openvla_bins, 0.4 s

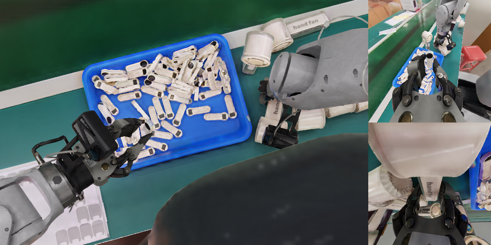R 211 -60 1032, 3 7 100, -97 -25 4, 46. L -72 17 775, 77 -51 38, 59 79 -13, 15. Camera 1022, 0 -17 -99

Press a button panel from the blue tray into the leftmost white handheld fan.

129 124 130 128 127 128 0 128 128 128 128 128 128 0
